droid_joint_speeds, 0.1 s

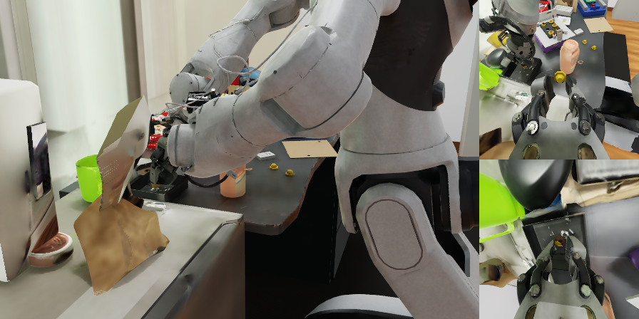R joints 3 -103 -51 -53 98 28 0, 497 89 30, 35 24 -91, -19 -93 -32, 21. L joints 91 -23 -59 -110 58 -32 11, 304 158 150, 31 -87 -38, -94 -34 0, 21. Camera -169 1136 543, 36 -86 -35, -92 -39 -1

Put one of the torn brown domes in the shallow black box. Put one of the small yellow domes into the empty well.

[-0.03, 0.01, 0.04, 0.01, -0.05, 0.02, 0.00, 0.91, 0.00, 0.00, 0.00, 0.00, 0.00, 0.00, 0.00, 0.92]
